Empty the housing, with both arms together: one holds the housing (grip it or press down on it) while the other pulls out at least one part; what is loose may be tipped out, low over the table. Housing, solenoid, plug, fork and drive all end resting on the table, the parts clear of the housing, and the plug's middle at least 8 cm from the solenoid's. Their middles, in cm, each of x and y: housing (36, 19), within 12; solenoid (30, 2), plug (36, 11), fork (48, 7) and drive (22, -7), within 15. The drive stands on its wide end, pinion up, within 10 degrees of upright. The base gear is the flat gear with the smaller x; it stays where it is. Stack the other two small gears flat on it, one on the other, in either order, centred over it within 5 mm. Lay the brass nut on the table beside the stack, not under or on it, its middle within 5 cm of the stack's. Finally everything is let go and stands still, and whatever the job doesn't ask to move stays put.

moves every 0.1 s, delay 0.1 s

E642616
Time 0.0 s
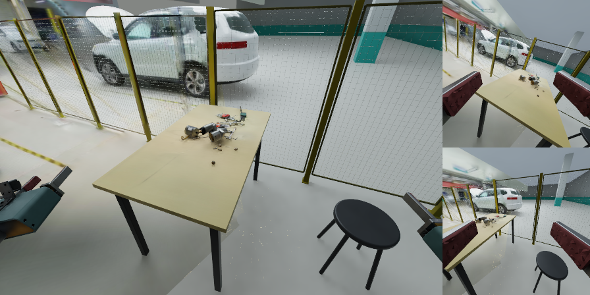C534 R605576320499496600600502501086e613637202 L395577340498495600595470501086e405643228 E504535

E642616
E599572
E528518
hold
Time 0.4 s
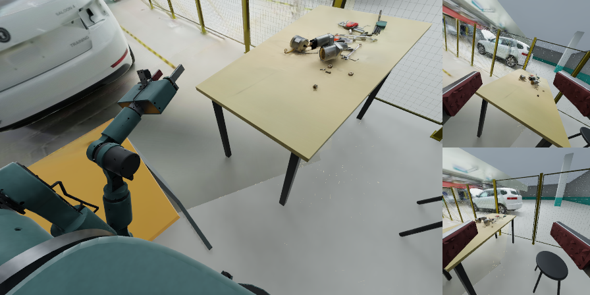C553 R632569260544496590590502456086e585630152 L454570374544495590585470457086e412636269 E528555

hold
B504498501
B509495501
B513493500
B516491500
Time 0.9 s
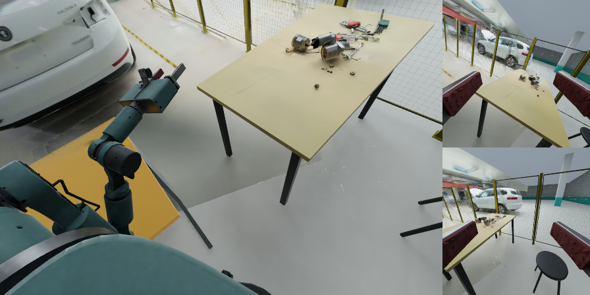C553 R633569260545496589589502455086e585630152 L455570375544495590585470457086e413636270 E528556

B517491500
B517491500
B517491500
B517491500
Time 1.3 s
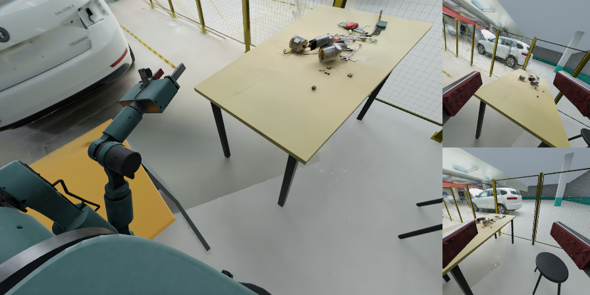C554 R631572263545496589589502455086e583633155 L454572378544495590585470457086e411638274 E528556

B516490500
B516490500
B516490500
B517491500
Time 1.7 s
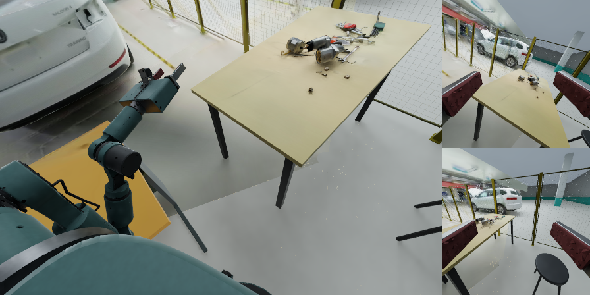C553 R631569259545496589589502455086e583630152 L454570375545495589585470456086e411636271 E528556

B517491500
B517491500
B517491500
B517491500
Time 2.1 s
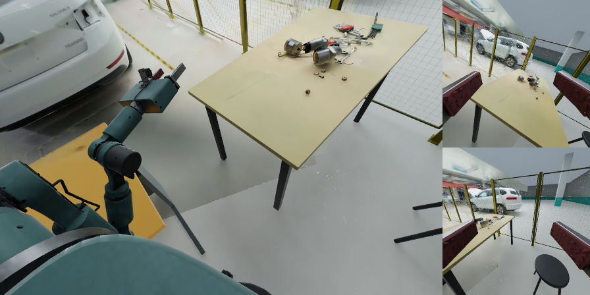C553 R632570260545496589590502455086e585631152 L454571374544495590585470457086e412636269 E528556

B517490500
B517490500
B517490500
B517491500
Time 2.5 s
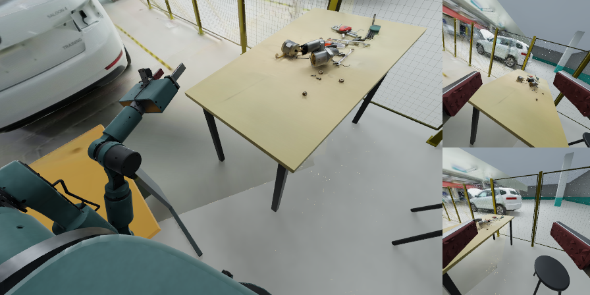C554 R629570258545496589590502455086e582631150 L452571373544495590585470457086e409636268 E528556

B516491500
B516491500
B516491500
B517490500
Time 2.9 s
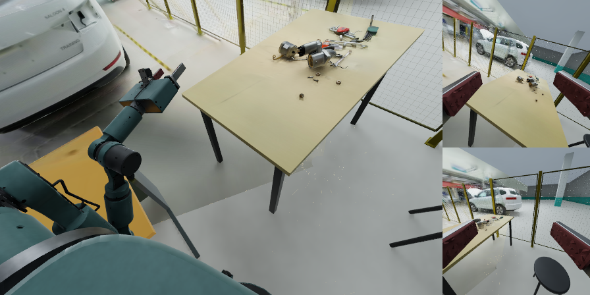C553 R632569263543496590590502457086e586630154 L453570375542495590586470458086e412635270 E528556

B517490500
B517490500
B517491500
B517491500
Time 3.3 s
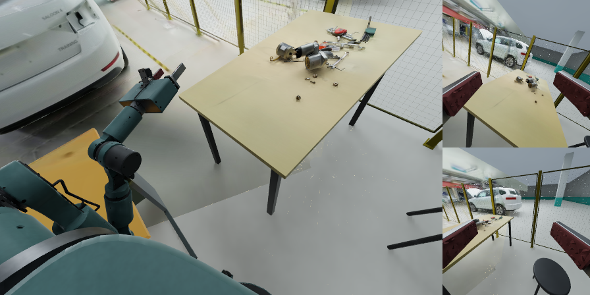C554 R634570262544496590590502456086e588631154 L456571375543495590585470457086e414636271 E528556

B517491500
B517491500
B517490500
B516490500
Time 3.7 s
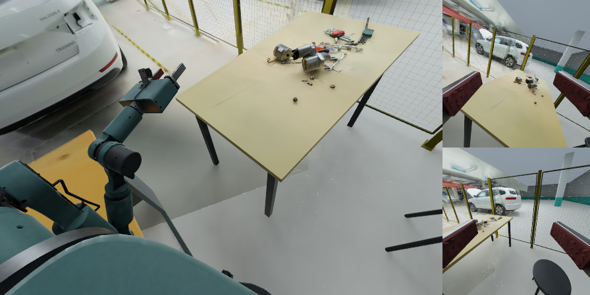C554 R633570260545496589590502456086e585630152 L455570374544495590585470457086e413636269 E528556

B516490500
B516491500
B517491500
B517491500
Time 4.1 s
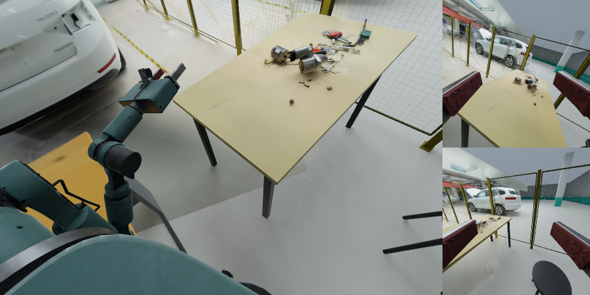C554 R632570260544496589590502456086e585631152 L454571375544495590585470457086e412636270 E528556

B517491500
B517490500
B517490500
B517490500
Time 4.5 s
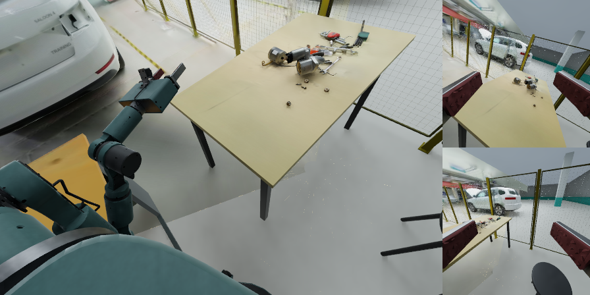C554 R633571261544496590590502456086e587632152 L454571373543495590586470458086e413637268 E528556

B517491500
B517491500
B517491500
B516491500
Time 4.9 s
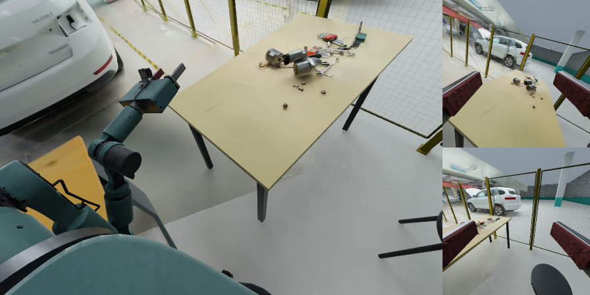C554 R629569259545496589589502455086e582630151 L452570374544495590585470457086e410635270 E528556

B516490500
B516490500
B517490500
B517491500
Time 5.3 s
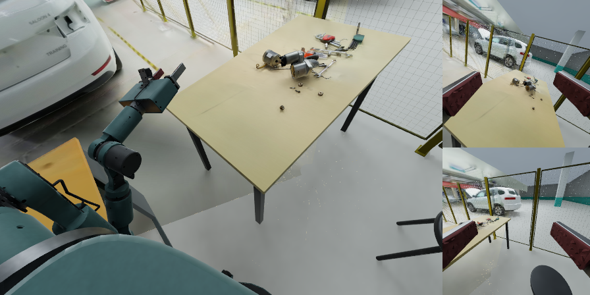C553 R630570262545496589589502455086e582631154 L453571378545495589585470456086e410637274 E528556

B517491500
B517491500
B517491500
B517491500
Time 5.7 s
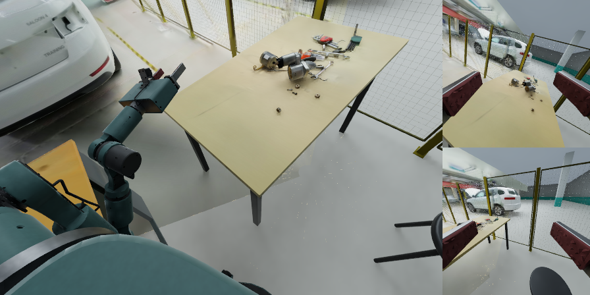C554 R631572257545496589589502455086e584633149 L454573372544495590585470457086e411638268 E528556

B517490500
B517490500
B517490500
B517491500
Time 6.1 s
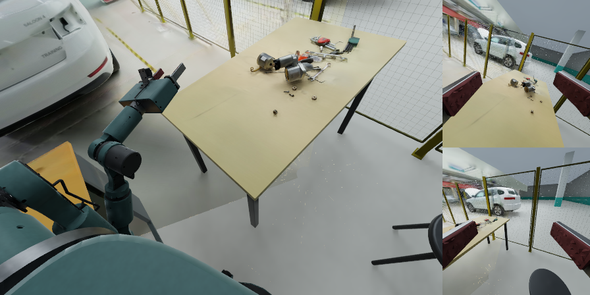C553 R633570262544496590590502456086e587631154 L454570375543495590585470458086e413636270 E528556

B516491500
B516491500
B516491500
B517491500
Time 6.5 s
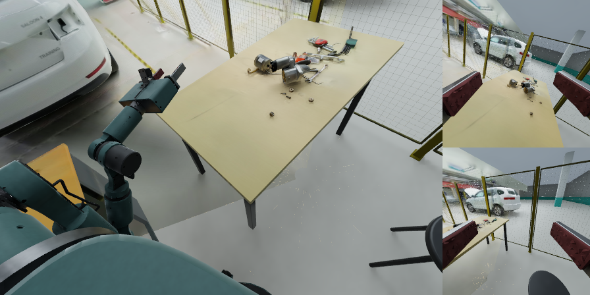C553 R632572263544496590590502456086e586633154 L453573375543495590585470458086e412638271 E529556

B517490500
B517490500
B517490500
B517491500
